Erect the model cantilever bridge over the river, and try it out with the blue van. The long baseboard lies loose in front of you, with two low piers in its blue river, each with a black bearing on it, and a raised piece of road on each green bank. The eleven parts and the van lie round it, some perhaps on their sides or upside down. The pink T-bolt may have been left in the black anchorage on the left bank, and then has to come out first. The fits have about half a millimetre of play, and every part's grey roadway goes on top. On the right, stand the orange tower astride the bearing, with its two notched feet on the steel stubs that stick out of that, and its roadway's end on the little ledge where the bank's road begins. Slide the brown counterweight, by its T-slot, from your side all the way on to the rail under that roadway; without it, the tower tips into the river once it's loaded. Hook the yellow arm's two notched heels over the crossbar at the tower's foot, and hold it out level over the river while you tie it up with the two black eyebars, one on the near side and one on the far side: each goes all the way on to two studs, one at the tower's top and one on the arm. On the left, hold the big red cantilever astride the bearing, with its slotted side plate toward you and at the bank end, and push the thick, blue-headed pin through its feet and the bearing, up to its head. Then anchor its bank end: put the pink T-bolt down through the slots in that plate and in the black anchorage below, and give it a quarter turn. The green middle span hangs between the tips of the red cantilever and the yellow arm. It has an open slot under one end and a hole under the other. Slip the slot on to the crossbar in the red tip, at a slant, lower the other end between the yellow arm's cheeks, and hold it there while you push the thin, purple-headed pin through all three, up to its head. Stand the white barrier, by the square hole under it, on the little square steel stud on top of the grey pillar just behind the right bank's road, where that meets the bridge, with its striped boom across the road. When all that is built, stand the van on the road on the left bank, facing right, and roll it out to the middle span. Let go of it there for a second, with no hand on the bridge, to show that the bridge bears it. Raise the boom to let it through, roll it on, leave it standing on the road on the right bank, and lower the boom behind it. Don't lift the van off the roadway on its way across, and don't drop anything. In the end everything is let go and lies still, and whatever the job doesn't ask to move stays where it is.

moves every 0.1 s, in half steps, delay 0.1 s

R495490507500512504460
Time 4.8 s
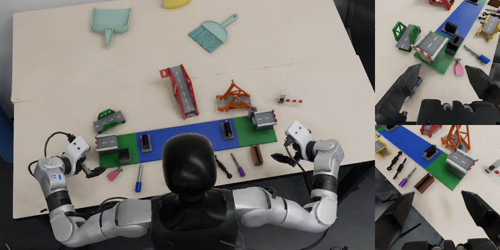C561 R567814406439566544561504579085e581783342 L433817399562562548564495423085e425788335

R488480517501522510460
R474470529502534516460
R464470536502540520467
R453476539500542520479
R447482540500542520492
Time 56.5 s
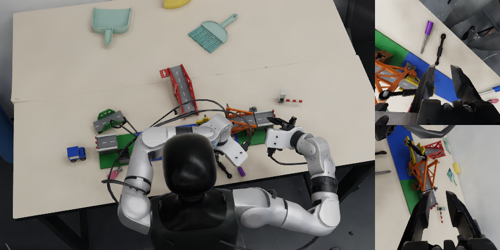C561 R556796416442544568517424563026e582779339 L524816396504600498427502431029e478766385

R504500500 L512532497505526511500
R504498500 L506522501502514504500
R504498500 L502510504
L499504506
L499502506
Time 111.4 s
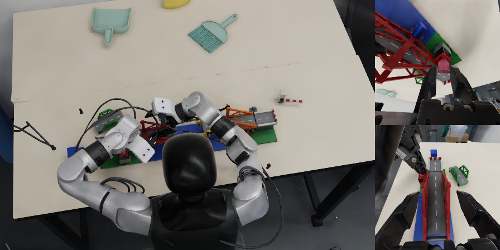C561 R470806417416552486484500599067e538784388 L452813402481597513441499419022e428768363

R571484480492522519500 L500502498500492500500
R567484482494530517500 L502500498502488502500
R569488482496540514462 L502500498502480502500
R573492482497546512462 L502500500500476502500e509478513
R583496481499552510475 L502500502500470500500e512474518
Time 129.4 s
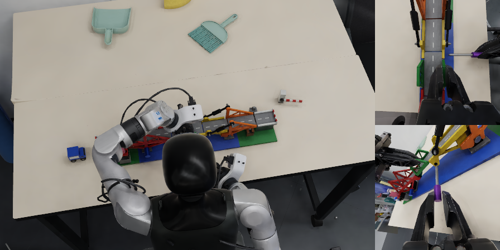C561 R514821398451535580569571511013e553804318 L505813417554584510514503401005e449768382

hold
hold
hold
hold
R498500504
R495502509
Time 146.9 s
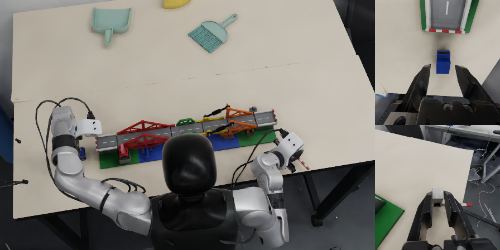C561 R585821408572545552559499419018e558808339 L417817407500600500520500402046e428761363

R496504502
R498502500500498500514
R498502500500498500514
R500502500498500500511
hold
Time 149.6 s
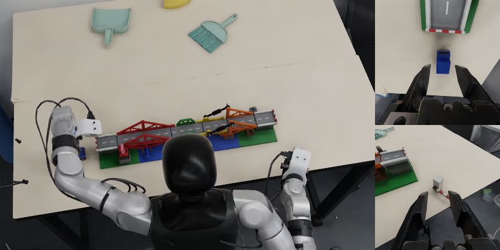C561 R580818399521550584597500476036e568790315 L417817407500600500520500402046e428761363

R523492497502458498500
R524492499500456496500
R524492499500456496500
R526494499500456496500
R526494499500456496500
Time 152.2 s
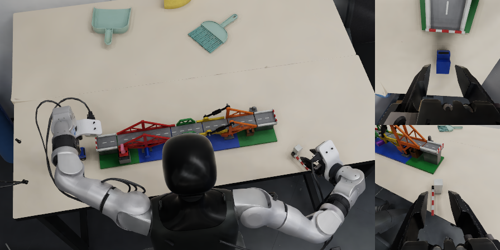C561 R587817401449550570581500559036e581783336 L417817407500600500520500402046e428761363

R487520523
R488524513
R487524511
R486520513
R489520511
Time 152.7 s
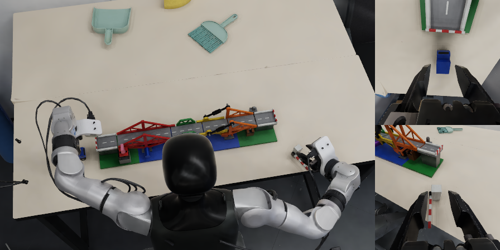C561 R585819406448549570580500559036e580785339 L417817407500600500520500402046e428761363

R491518507
R489516507
R489516509
R487516509
R489512507
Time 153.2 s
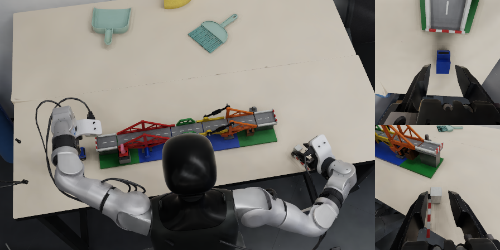C561 R583821408449549570581500559036e580786341 L417817407500600500520500402046e428761363

R494510501
R494508499
R496508500
R496506500500500500472
R494506499500500500472
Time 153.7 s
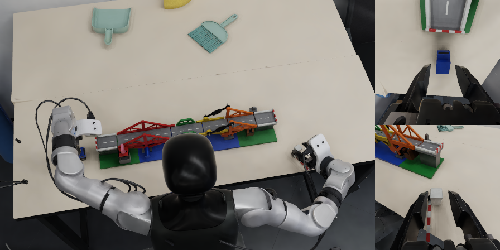C561 R583822409449549570581500559030e580787341 L417817407500600500520500402046e428761363

R496504500500500500485
R496504500498500500489
R498504500498500502489
R498504500498500502489
R498504498
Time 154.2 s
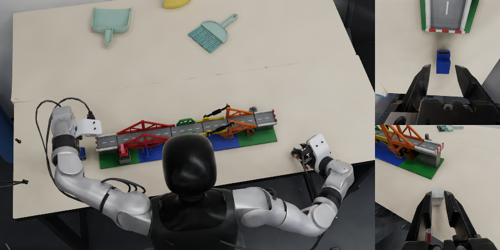C561 R582822409449549571581500559020e579787341 L417817407500600500520500402046e428761363

R500504496
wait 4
R500488498
R500474498
R490452519508504503490
R479432544519510506490
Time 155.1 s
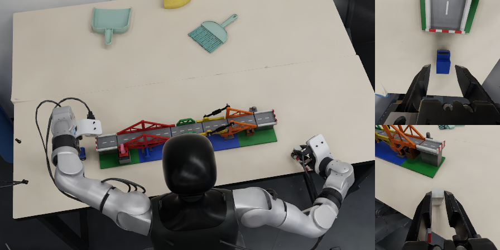C561 R582822408449551569581502558020e580786340 L417817407500600500520500402046e428761363

R461400576533516510490
R449386591537520512490
R440392596531522512490
R437402593525522509490
R433428587513524506490
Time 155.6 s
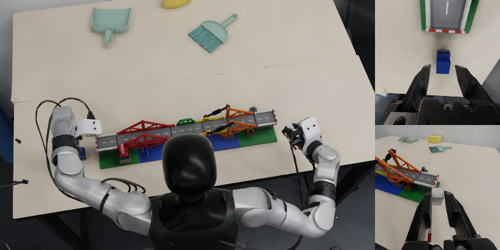C561 R574807422457537582589500546020e580786341 L417817407500600500520500402046e428761363

R430448580504524504490
R431474572492524501490
R434490565482524498490
R442498552478522495490
R449500538477520493490
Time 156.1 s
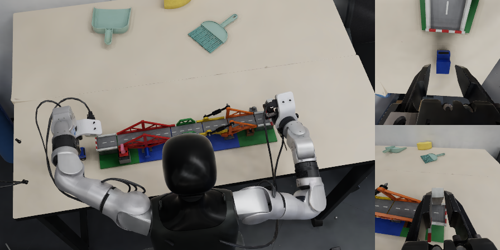C561 R560801439473541587596503529020e577788354 L417817407500600500520500402046e428761363

R456500517485518492490
R458498501493514489490
R472490499501508492490
R482480502504502496490
R493480505506500501490
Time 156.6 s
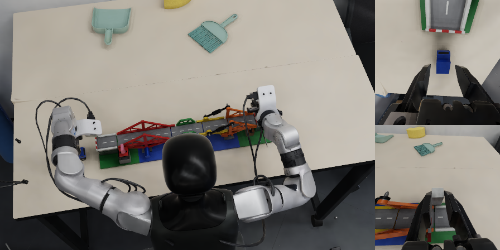C561 R552804441485552584598499518020e573789363 L417817407500600500520500402046e428761363

R493480505506498501490
R493478507508498501490
R495480507508498501490
R495480505508500501490
R497482506506500501490
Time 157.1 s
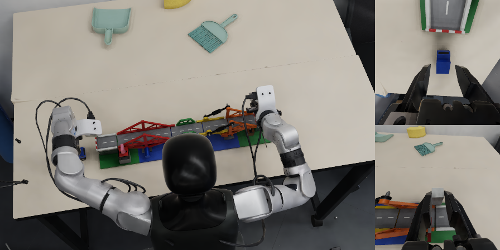C561 R551804441485552584598499518020e573789363 L417817407500600500520500402046e428761363

R499484506
R502490504
R504494502
R504496502
hold
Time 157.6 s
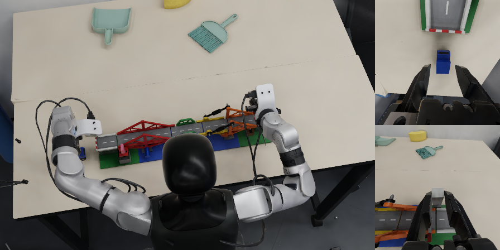C561 R551802442485550585598499518020e573789364 L417817407500600500520500402046e428761363

hold
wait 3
R500508498500500502490
R500516498498500504490
R500516500
R500512502
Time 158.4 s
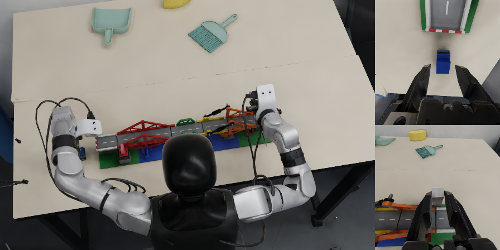C561 R551802442484550585598500518020e573789364 L417817407500600500520500402046e428761363

R500512500
R500514500
R500514500
R500514500
R498514498
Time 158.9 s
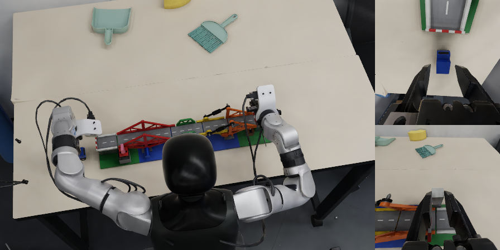C561 R551804442484550585598501518020e573790363 L417817407500600500520500402046e428761363

R498514498
R498514500
R498516500
R498520500
R500522500
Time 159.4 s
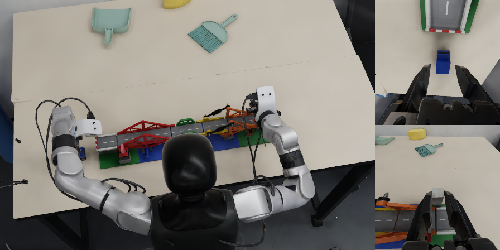C561 R551805442484550585598501518020e573790363 L417817407500600500520500402046e428761363

R498516500
R498510500
R498508498
R498506498
R498506500
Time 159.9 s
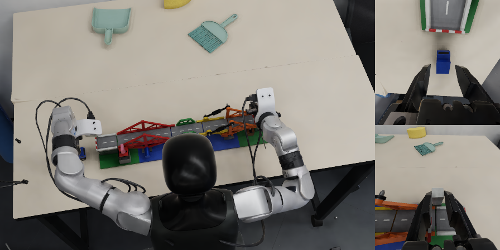C561 R551807442484550585598501518020e572791362 L417817407500600500520500402046e428761363

R498504500
R498504500
hold
hold
hold
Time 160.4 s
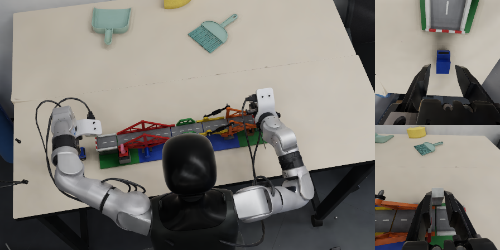C561 R551807442484550585598500518020e572791362 L417817407500600500520500402046e428762363

R500502500500500500516 L500518498
R500502498500500500516 L500534500
R500504498500500500512 L500546500
R500504498 L500544502
R502494486 L500534502
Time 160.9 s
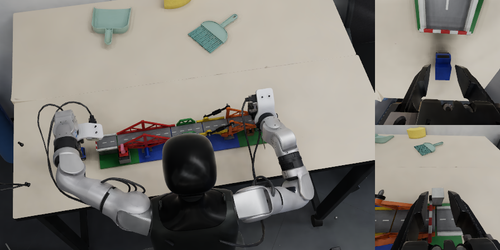C561 R551808442484550585598501518035e572791362 L417822406499600499519499402046e428764363

R505488476 L500524502
R505486476 L500514502
R502482482 L498508502
R502486484
R504488482
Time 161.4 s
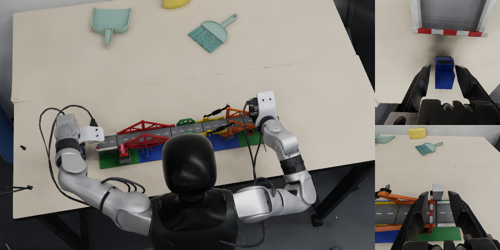C561 R551806438484549586598500518035e573791359 L417827407499600499519499402046e428766364

R504488482
R504488484
R504488484
R503490488
R503494492
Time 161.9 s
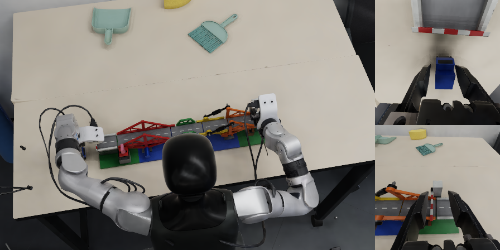C561 R552804435484549586598500518035e575791357 L417827407500600499520499402046e429766364

R502498496
R502500496 L500500500502500498471
R502500496 L500500500502500498471
R502500496 L500498500500500498483
L500498500500500500488
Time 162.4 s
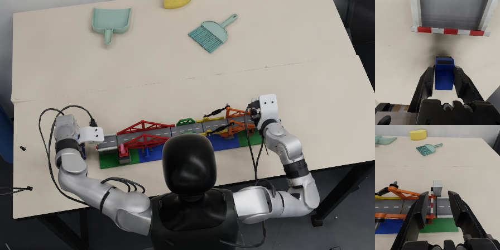C561 R552803435484549586598500518035e575791356 L417828407500600500520500402031e428766364

L500498500500500500488
L500498500500500500488
hold
hold
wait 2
R508502481506492499481 L500486500
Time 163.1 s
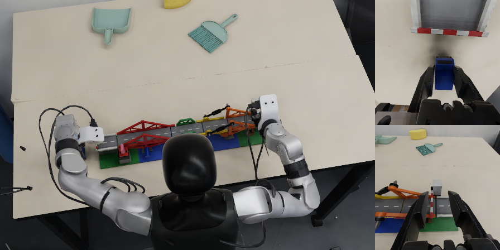C561 R552803434484549586598500518035e575791355 L417828407501600500519500402031e428766364

R516504464515482496481 L500472500
R527500455526474483489 L508452501
R531490459536470472500 L518440502496502500490
R532492468537470458500 L536428504494504501490
R531496473538470450500 L549424508491504505490
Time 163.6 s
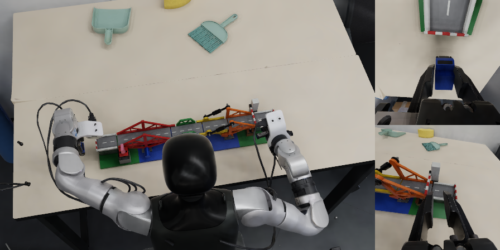C561 R557808424476544587594489532016e578789341 L418818407501600499520499402031e428762363

R525504479537470446500 L563434511494504503490
R521514478533472443500 L573450513
R512514481529474441500 L582476518500506500490
R506516481527474441500 L584490522504506500490
R498516484525474441500 L572508519506506503490
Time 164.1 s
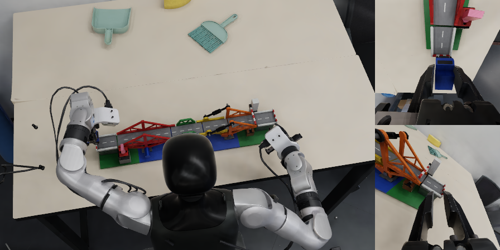C561 R563809420473532591573446541016e578787332 L432807410499600497518497402031e430756365

R495516487523474440500 L559516515506504503490
R489516491517474440500 L535512508
R487514494513478437500 L519504506e509488507
R480514498506482434500 L510500503e507486505
R476512501502486434500 L506502501
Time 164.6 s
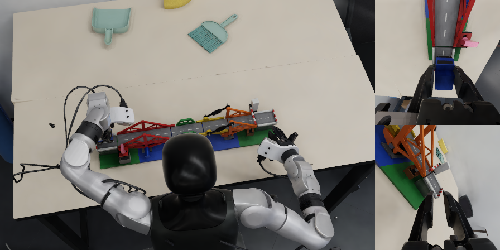C561 R561810419470531590534415541016e579785333 L440808412497600500517500401031e432756368

R469510504497492439500e504496517 L506506499
R467510504494498445500e501506522 L506502503
R466506502493504457500 L506500503
R468508496490506465500 L504500502
R480508496492506479500
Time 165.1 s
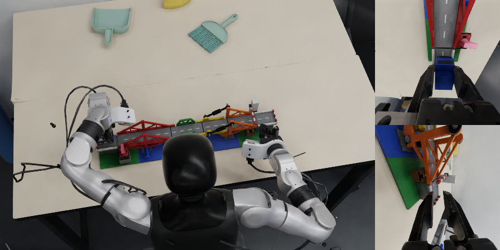C561 R554811420480543588497410544016e580784337 L441809412497600499516499401031e432755368

R493508493495504489500
R503510494
R500506496
R500506498
R500504498
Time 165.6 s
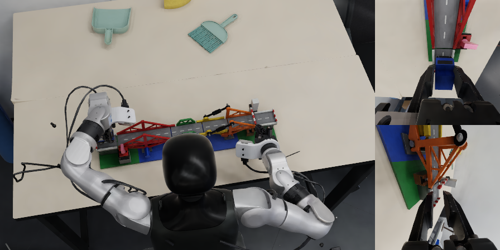C561 R552811420484546587492411546016e580785339 L441809412498600499516500401031e432755368

R500504498
hold
hold
hold
hold
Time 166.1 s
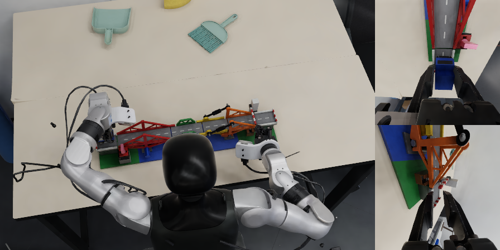C561 R552812420485547587491412546016e580785339 L441809412497600499516500401031e432755368

L500506500
L500512500502500498490
L500516498
L500518496
L500518498
L500512498
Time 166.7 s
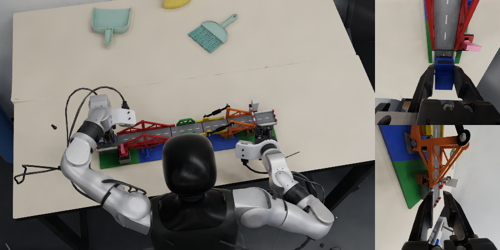C561 R552812420485547587491412546016e580785339 L441811412498600500515501401031e432756368

L500510498
L500510498
L500510498
L502506498
L502504498
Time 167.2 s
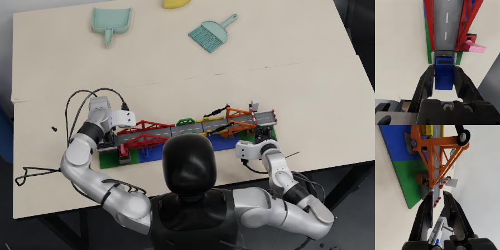C561 R552812420485547587491412546016e580785339 L441813412498600501516501401031e432756368

hold
hold
hold
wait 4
L500500500500500500516
L500500500500500500516
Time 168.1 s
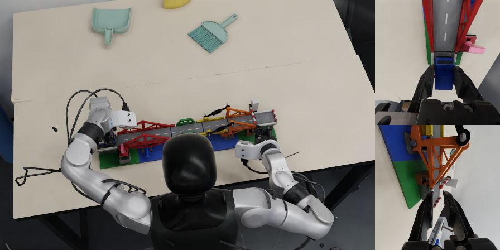C561 R552812420485547587491412546016e580785339 L441813412498600500515501401032e432757368

L500500500500500500512
hold
hold
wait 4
L500480500
L500460500
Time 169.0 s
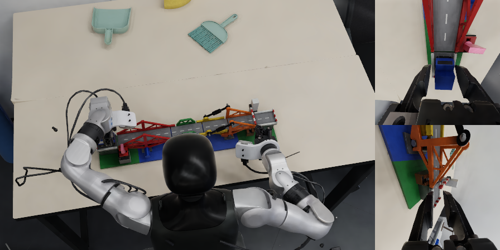C561 R552812420485547587491412546016e580785339 L441813412498600500515501401046e432756368

L496446500
L492444497
L480450496501498506500
L472454495505498513500
L459474493502498518500
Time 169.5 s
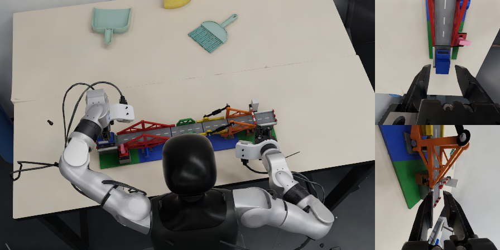C561 R552812420485547587491412546016e580785339 L440802412498600501516501401046e432753366

L451494488499500522500
L447522490495502524460
L447536492497504522460e498500498
L458546495500504514468e498502498
L468548496501502508487
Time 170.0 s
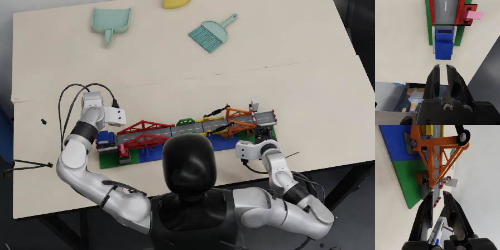C561 R552812420485547587491412546016e580785339 L431804410483599501514503401007e431752365

L482534496
L490516497
L496502500
hold
hold
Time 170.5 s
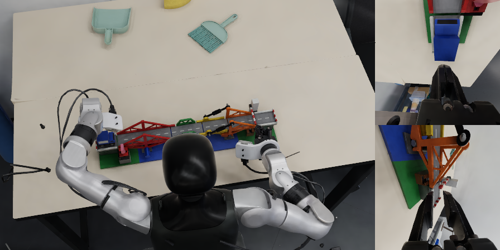C561 R552812420485547587491412546016e580785339 L428809410481598502513504401000e430752364

hold
L506500501
L514500502
L520500504
L522498505
L525498507502500498500
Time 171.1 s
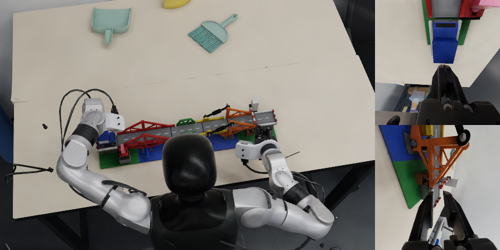C561 R552812420485547587491412546016e580785339 L429809410481598501513504401000e431752365

L529496507
L539496511502500496500
L543496511
L553496512503500494500
L557496513503500494500
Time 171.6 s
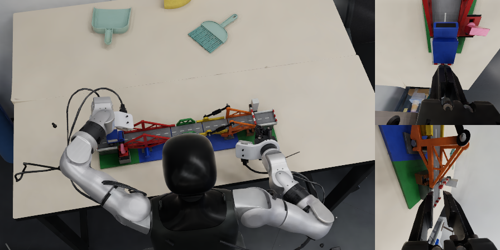C561 R552812420485547587491412546016e580785339 L437810411482598501514504401000e433752368

L565496514503500494500
L569496514503500494500
L573494515503500494500
L573494515503500494500
L573494515503500494500
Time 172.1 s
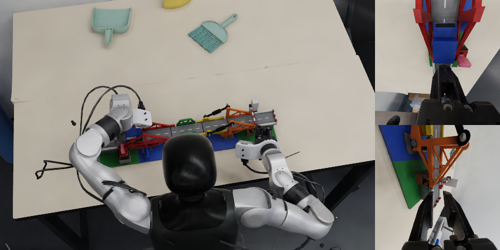C561 R552812420485547587491412546016e580785339 L451810413486599502513503401000e439752374

L569494516503498492500
L569492516505496493500
L569492516505496493500
L567494514503498494500
L565494516503498494500
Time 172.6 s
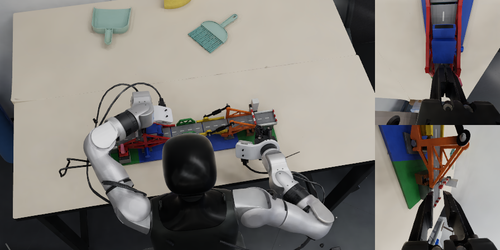C561 R552812420485547587491412546016e580785339 L467810416491600502513504401000e447753379

L559494515503498494500
L555492514505498495500
L549492514505498495500
L549492514
L545492513
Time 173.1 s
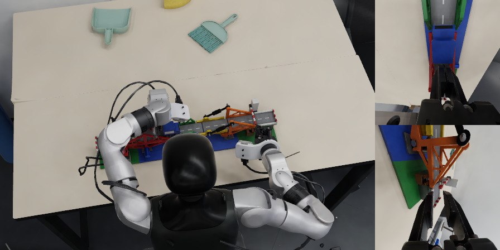C561 R552812420485547587491412546016e580785339 L479810418494600503513504401000e456755383

L539492511502498496500
L523492509
L521492509
L521494507
L519494506
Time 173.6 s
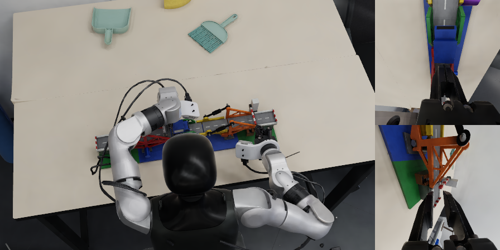C561 R552812420485547587491412546016e580785339 L486810419496600504514504401000e462755385

L515492508502500498500
L515492508
L517492508
L517494506
L515494508504500498500
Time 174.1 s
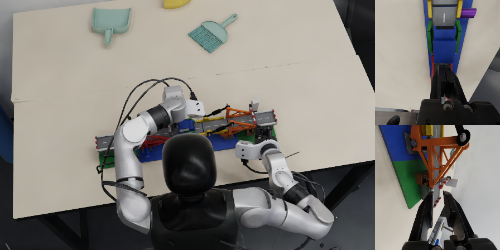C561 R552812420485547587491412546016e580785339 L490810420497600503514504401000e465756385

L509492507
L503492506
L502494504
L502494504
L502494504
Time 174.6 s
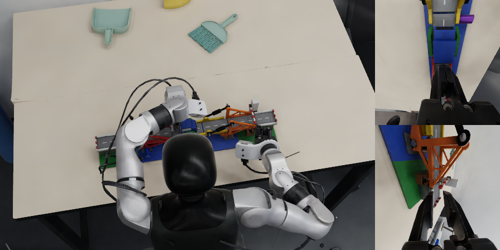C561 R552812420485547587491412546016e580785339 L492810420498600504514504401000e466756385

L502494504
L500496504
hold
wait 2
L492484499
L486470496
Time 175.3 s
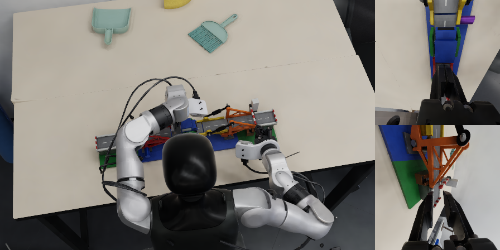C561 R552812420485547587491412546016e580785339 L492809421498600505514505401000e466755385

L486450496
L491442495
L495462495
L494486497
L494502499
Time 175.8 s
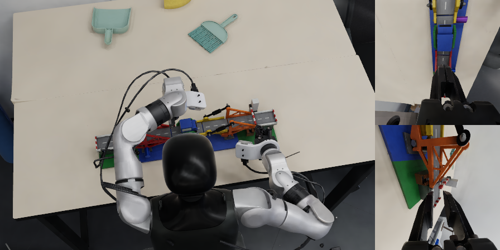C561 R552812420485547587491412546016e580785339 L490799420498600506513506401000e465749383

L496502500
L496502502
L496502502
hold
hold
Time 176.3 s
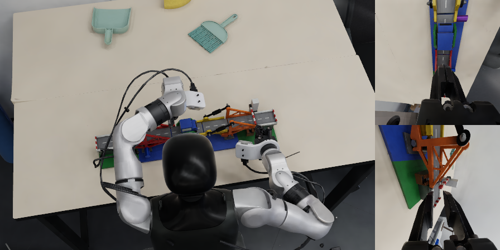C561 R552812420485547587491412546016e580785339 L490799421498600505514506401000e465749383

hold
L515492492497492490540
L530484485496484479540
L537476476496476461540
L535476474498474451540
L525476475500474448527
